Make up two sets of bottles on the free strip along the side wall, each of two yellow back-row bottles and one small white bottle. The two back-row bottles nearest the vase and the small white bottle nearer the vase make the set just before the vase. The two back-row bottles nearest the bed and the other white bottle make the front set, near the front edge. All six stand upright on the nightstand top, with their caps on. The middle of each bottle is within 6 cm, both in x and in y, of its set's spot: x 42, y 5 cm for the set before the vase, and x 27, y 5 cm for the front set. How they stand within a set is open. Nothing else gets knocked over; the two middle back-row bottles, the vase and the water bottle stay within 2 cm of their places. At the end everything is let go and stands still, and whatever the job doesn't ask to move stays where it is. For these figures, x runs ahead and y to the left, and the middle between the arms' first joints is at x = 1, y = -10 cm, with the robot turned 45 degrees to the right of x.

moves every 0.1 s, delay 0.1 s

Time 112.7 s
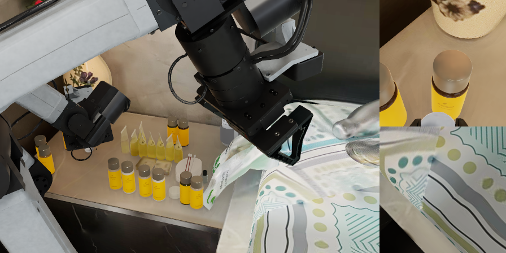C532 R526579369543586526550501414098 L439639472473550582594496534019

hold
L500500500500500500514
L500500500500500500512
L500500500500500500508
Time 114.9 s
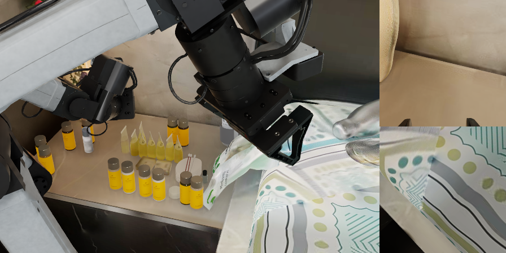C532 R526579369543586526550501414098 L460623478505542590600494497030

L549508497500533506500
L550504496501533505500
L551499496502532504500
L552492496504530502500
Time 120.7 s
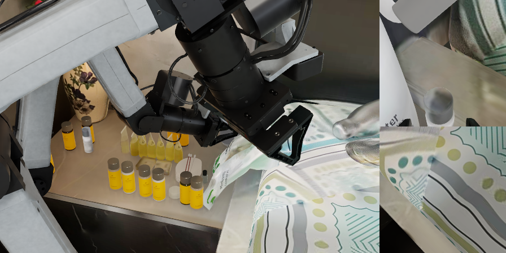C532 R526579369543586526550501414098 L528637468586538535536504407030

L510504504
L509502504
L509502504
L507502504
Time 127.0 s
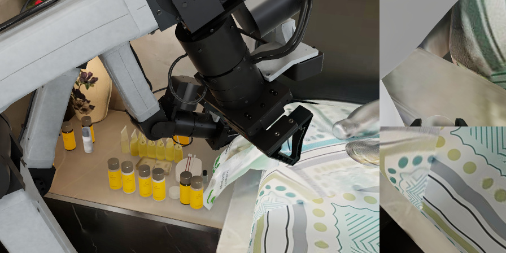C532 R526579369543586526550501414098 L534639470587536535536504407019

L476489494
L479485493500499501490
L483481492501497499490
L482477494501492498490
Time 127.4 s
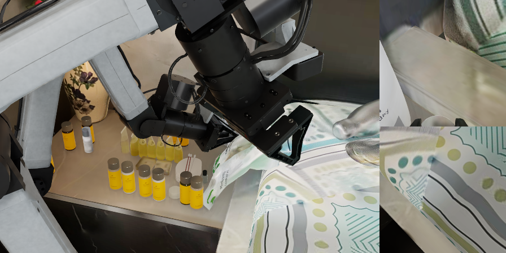C532 R526579369543586526550501414098 L527639466585540534536503407019

L479475497501487499490
L477475497501481500490
L475473500502476499490
L473473502503473499490
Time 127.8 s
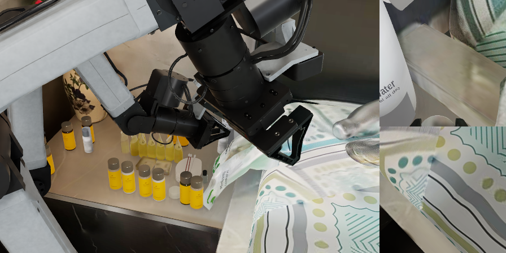C532 R526579369543586526550501414098 L521633462580542542545504411019

L470473505503470499490
L472465508503470496490
L475456510503469493490
L470458509503469493490
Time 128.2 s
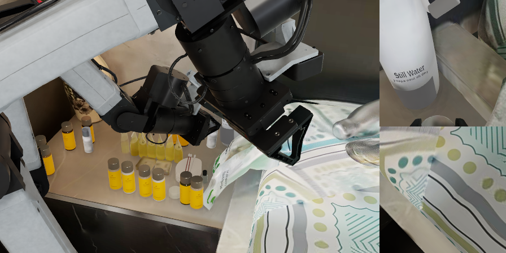C532 R526579369543586526550501414098 L514627459567543560565506424019

L467458508504468493490
L461462508504468493490
L458465508504468492490
L454469509504468491490
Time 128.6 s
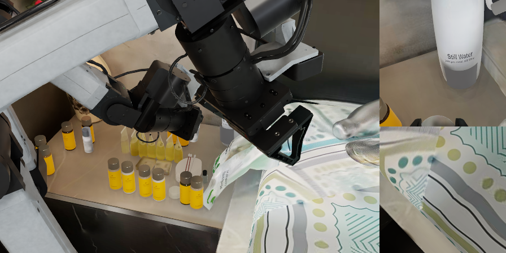C532 R526579369543586526550501414098 L503622458547545576582510443019

L453470508504468491490
L469472508505476490490
L470473508505476488490
L464478506504476490490
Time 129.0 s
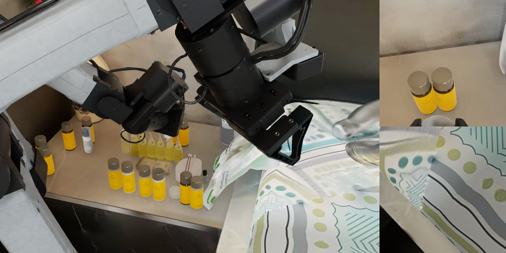C532 R526579369543586526550501414098 L490619459526544586593511466019

L471479505504480490490
L472480506506479489490
L467484506505477492490
L473486505505481492490
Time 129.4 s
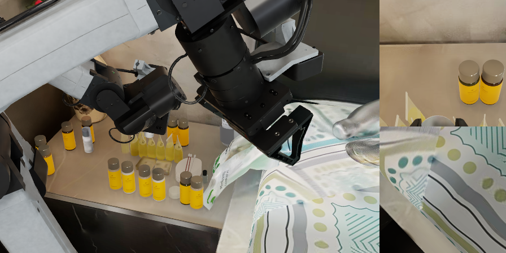C532 R526579369543586526550501414098 L478619459508545589598514484019

L474487506506480490490
L468490506506478492490
L473491506506481492490
L474494506507482491490
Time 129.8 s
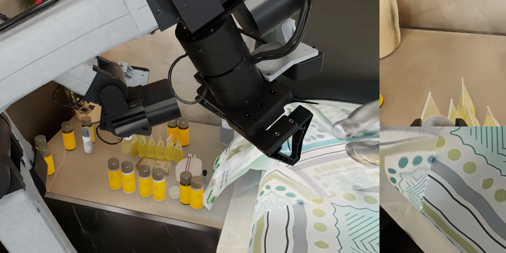C532 R526579369543586526550501414098 L468620458491545589599516502019

L468497505506482494490
L465501503505482496490
L463505501505481496490
L460509500504481496490
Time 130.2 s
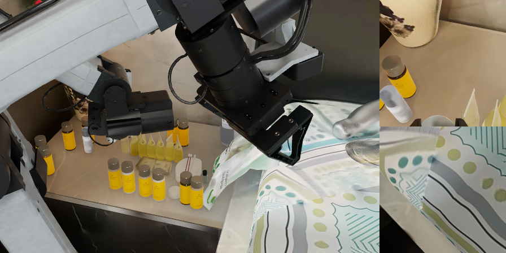C532 R526579369543586526550501414098 L459621458479544587598514516019

L462511499503482497490
L461511499503483495490
L458512498503484495490
L458512498503485495490
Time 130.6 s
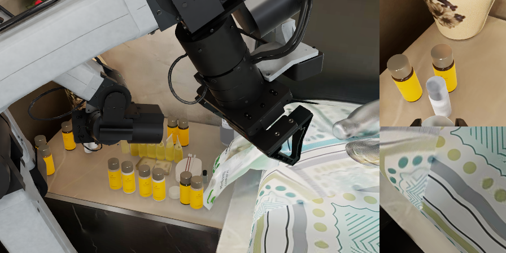C532 R526579369543586526550501414098 L446626458463544582593512535019

L459512498503488497490
L463513499503491499490
L466512499502494502490
L472508500501496504490
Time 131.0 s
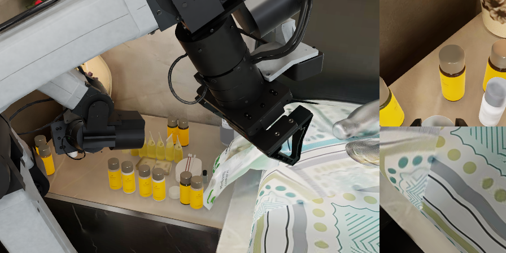C532 R526579369543586526550501414098 L434630457455544578588507547019

L482508501501498505490
L490508502501499505490
L493508502501500505490
L493507502502499505490
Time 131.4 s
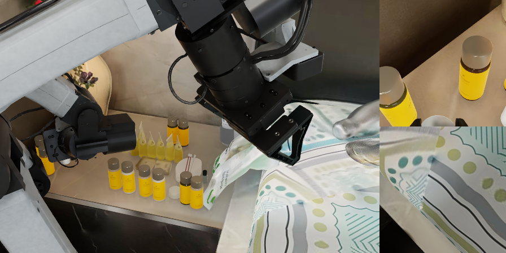C532 R526579369543586526550501414098 L429636457454545576587505550019

L492504502502499505490
L494502503502499504490
L497501503503500503490
L498502503502500503490
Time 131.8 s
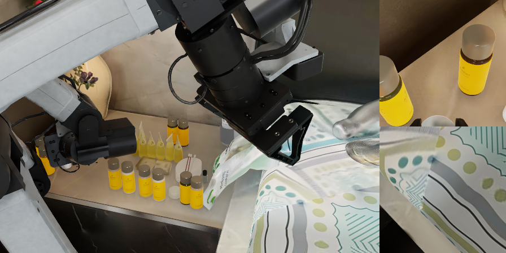C532 R526579369543586526550501414098 L430639457454545576586504550019

L498502503502500504490
L497500503502500504490
L496500501501500504490
L495500500500500503490
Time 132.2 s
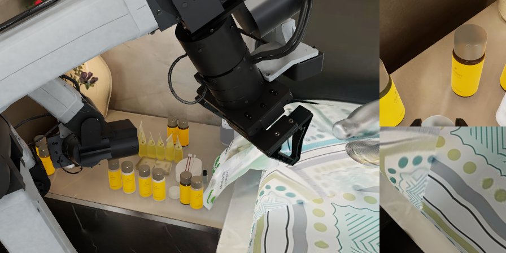C532 R526579369543586526550501414098 L431639458454543578587503550019

L495500500500500503490
L495500499500500503490
L495500499
L495500499
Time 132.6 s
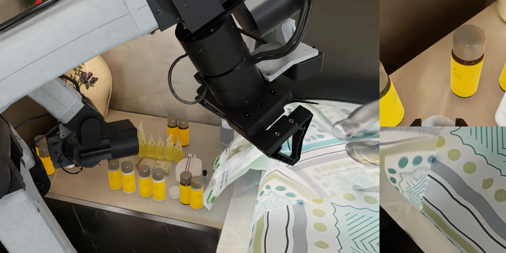C532 R526579369543586526550501414098 L431639458454543578587503550019

L494500499
L494500499
L494500499
L494500500
L494500499
L494500499
L495500499
L494500499
L494500499
L494500499
L494500499
L494500499
L496500499
L496500499
L496500500
L496500500
L496500499
L496500499
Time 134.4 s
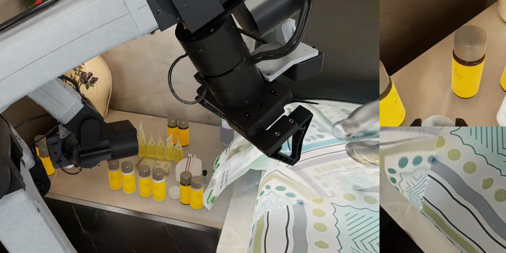C532 R526579369543586526550501414098 L430639458454542578587503549019

L496500499499500502516
L496500500500499502516
L497500500500499502511
L497499500
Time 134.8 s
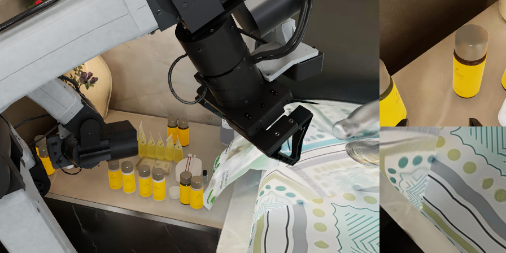C532 R526579369543586526550501414098 L430639458454542578587504549033

L497499500
L498499500
L502493503501500498500
L506488505502500497500
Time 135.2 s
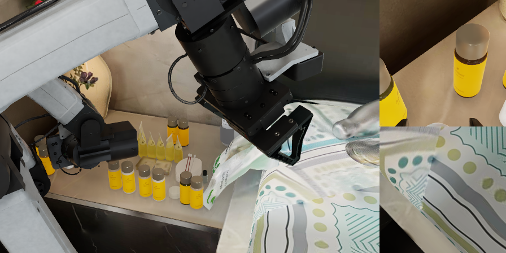C532 R526579369543586526550501414098 L430639458454542578587504549033

L505475508501499496500
L504463511500497496500
L506456510494496492500
L508457506489496490500
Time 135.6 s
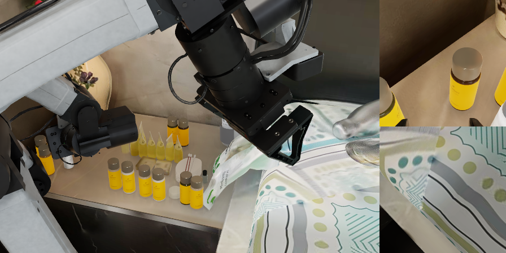C532 R526579369543586526550501414098 L430632460453544577586501551033

L510462502485497487500
L511467499483497485500
L511471497481497485500
L512473496481497485500
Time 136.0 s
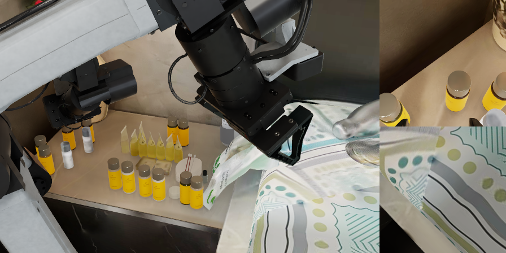C532 R526579369543586526550501414098 L432621460454558568583500556033

L512475496482497485500
L512476495483497485500
L512480495485498487500
L511483494487499488500
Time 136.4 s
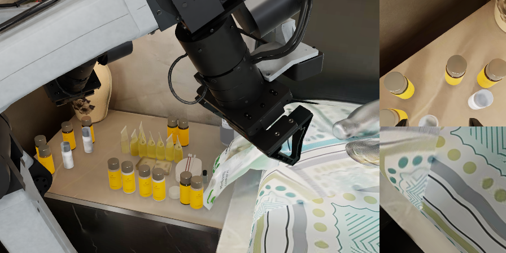C532 R526579369543586526550501414098 L434611459461577551579500561033

L510486494490500492500
L509486494493500495500
L507490497496500496500
L504493500499500497500
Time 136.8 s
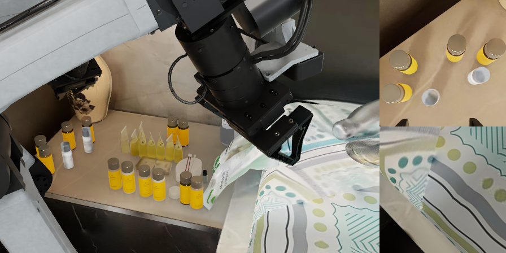C532 R526579369543586526550501414098 L436607457465584542579502561033

L502494501
L502494501
L501494502
L501494502
L501494502
L501494501
L501494501
L501494502
L501494502
L501494502
L501494501
L501494501
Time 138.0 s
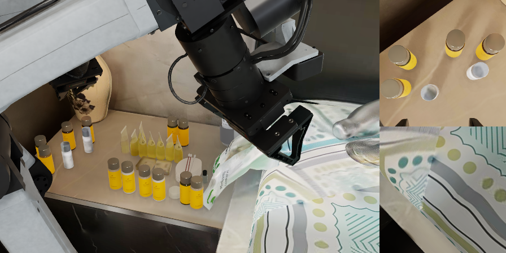C532 R526579369543586526550501414098 L437607456466585541579502561033

L501495501
L500495501
L500495501
L500496501
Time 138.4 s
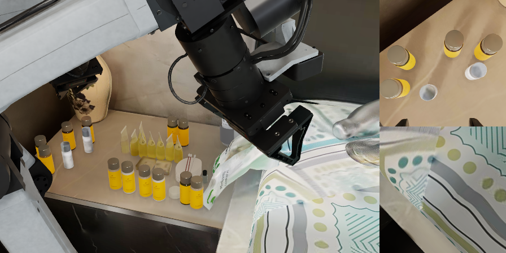C532 R526579369543586526550501414098 L437606456467585541579502561033

L501496501
L501496501
L500496501
L500496501
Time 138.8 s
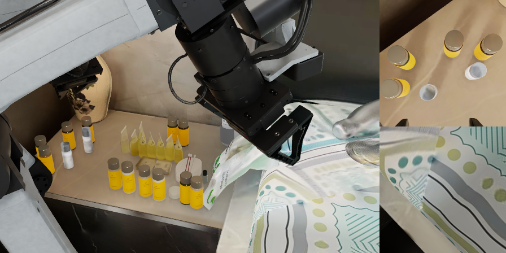C532 R526579369543586526550501414098 L437606456467585541579502561033

L501496501
L501496501
L500496501
L500496501
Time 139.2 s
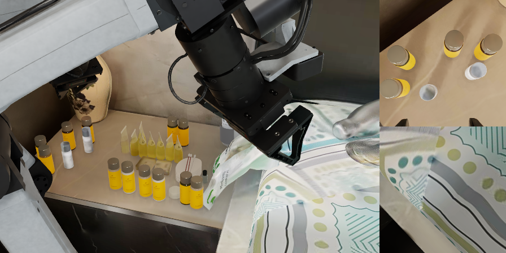C532 R526579369543586526550501414098 L437606456467585541579502561033

L501496501
L501496501
L500496501
L500496501
L500496501
L501496501
L501496501
L501496501
L500496501
done
